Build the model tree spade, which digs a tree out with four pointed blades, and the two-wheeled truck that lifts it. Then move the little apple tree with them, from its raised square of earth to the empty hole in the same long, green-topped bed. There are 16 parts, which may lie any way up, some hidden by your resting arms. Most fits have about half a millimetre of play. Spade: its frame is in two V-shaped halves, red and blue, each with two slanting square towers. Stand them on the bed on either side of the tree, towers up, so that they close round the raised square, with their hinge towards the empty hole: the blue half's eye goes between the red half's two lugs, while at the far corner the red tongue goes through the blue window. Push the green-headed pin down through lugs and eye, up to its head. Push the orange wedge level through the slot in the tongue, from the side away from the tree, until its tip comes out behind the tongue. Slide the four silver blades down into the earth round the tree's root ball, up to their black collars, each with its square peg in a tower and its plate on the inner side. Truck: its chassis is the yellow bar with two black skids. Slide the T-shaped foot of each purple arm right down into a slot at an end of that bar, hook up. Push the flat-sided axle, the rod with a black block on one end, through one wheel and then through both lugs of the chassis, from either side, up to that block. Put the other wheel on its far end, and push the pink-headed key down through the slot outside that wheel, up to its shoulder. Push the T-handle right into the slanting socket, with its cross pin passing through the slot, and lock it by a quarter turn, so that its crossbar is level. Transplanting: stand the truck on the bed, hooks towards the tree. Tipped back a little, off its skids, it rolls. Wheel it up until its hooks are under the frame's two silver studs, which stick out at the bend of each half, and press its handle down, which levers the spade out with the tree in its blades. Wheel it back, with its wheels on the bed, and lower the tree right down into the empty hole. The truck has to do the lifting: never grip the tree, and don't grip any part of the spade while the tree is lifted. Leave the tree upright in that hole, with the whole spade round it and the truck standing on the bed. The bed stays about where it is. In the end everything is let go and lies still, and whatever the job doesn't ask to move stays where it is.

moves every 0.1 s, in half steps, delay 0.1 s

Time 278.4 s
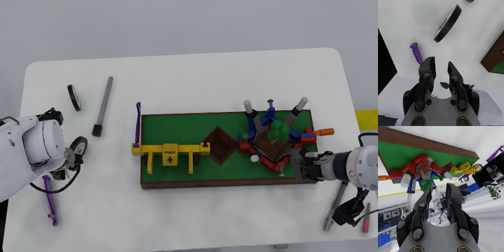C567 R559705313450582527417464457030e638608251 L421734317499599511598499522027e403620254

L440508465496492500500
L463506478498494500500e479512475
L471510483496494500500e483514481
L473512483
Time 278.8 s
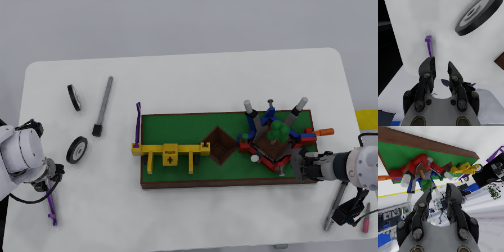C567 R559705312450582527417464457030e638607251 L411735311498600507596500526027e399622249

L469514481498496500500
L475512483496496500500
L481508487
L484506489
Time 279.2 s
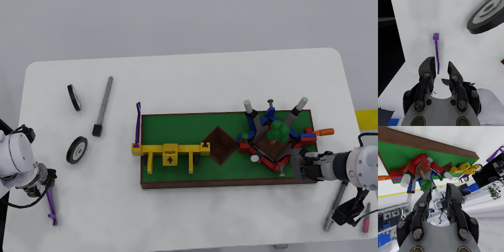C567 R559705312450582527417464457030e638607251 L406737308499600505596500528027e397623247

L490510494500498500500
L494512498
L496514496
L496514498
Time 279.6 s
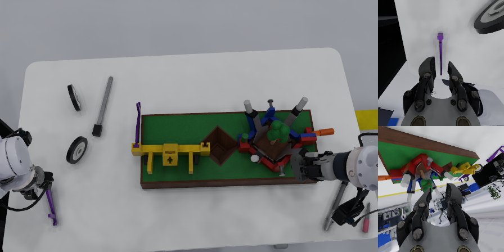C567 R559705312450582527417464457030e638607251 L404739307498600505596500529027e397624247

L496514498498498500500
L498510498
hold
hold
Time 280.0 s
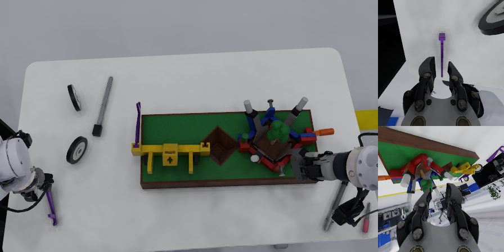C567 R559705312450582527417464457030e638607251 L403741306498600504595501530027e397625248

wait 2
L500506502
L500512502
L500512500
L500512500
